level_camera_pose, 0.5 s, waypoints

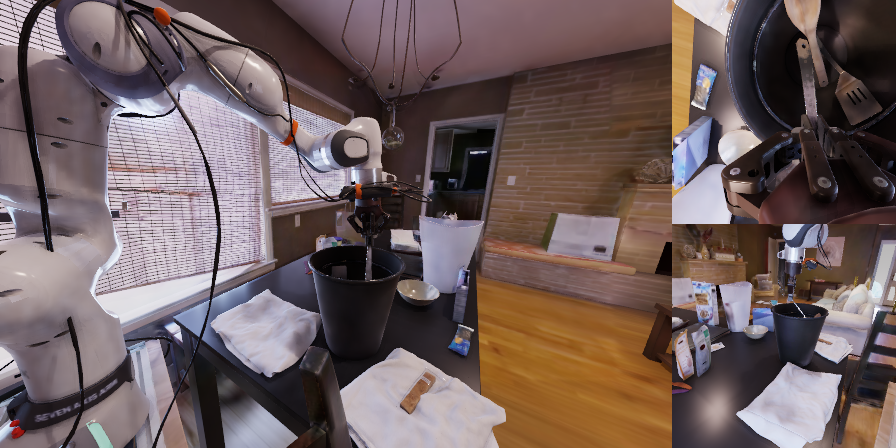R 107 195 627, 10 100 0, -96 10 26, 11. Camera 510, 0 22 98, 100 -1 0
R527549407510600500404510526011

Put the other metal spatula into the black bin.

R524580405519598510405516527000
